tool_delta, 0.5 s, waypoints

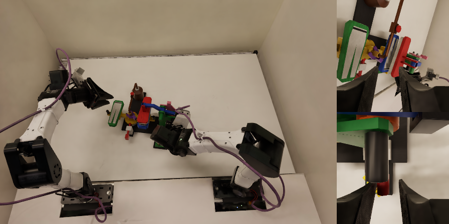R -1 876 390, -8 69 72, 96 25 -14, 35. L -259 747 504, 60 58 55, 58 -79 20, 33. Camera 945, -1 86 51, 100 1 0

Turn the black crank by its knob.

R501498499501500501489 L500500500500500500500
